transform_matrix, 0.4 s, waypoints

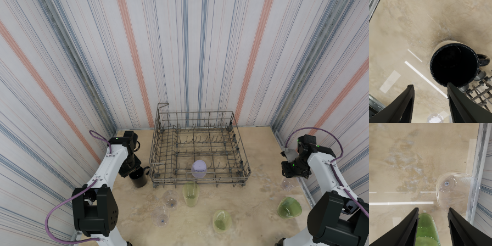R 316 -429 146, 17 -6 -98, 1 -100 7, 37. L 338 335 152, 3 21 -98, 70 -71 -13, 39. Camera -57 44 898, 70 2 -72, -1 -100 -3
right matrix: 0.986 0.008 0.167 0.316 0.019 -0.998 -0.064 -0.429 0.166 0.066 -0.984 0.146; gripper: 0.037
left matrix: 0.718 0.695 0.028 0.338 0.676 -0.707 0.207 0.335 0.164 -0.130 -0.978 0.152; gripper: 0.039

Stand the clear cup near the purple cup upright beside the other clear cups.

right matrix: 0.985 0.003 0.170 0.311 0.015 -0.998 -0.068 -0.441 0.169 0.070 -0.983 0.117; gripper: 0.038
left matrix: 0.718 0.695 0.027 0.337 0.676 -0.707 0.207 0.335 0.163 -0.130 -0.978 0.152; gripper: 0.038
